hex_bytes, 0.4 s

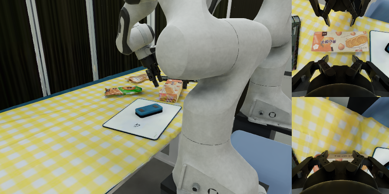R 206 359 1047, 0 100 0, -29 0 -96, 85. L 71 363 1086, 44 89 -13, -29 0 -96, 85. Camera 412, 0 38 93, 100 0 0

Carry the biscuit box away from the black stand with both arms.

7C67F79108008008000007C9802908800800800010
